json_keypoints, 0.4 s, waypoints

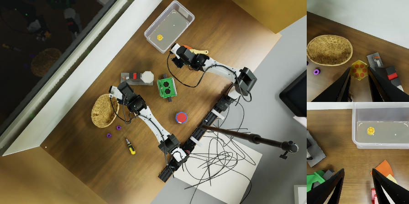R 436 -206 145, 57 -2 -82, -3 -100 0, 57. L 540 188 211, 58 15 -80, 36 -93 8, 33. Camera 314 157 1424, 4 -5 -100, -77 -64 0
{"right": {"points": [367.8, -204.1, 243.8, 437.1, -167.6, 145.1, 434.7, -244.7, 145.0]}, "left": {"points": [470.8, 169.3, 307.5, 549.8, 163.2, 213.5, 530.8, 212.5, 209.4]}}

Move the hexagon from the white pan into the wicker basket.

{"right": {"points": [367.8, -203.8, 244.0, 437.2, -167.1, 145.2, 434.8, -244.7, 145.2]}, "left": {"points": [509.6, 326.1, 311.6, 584.8, 339.3, 218.6, 578.1, 358.1, 217.9]}}
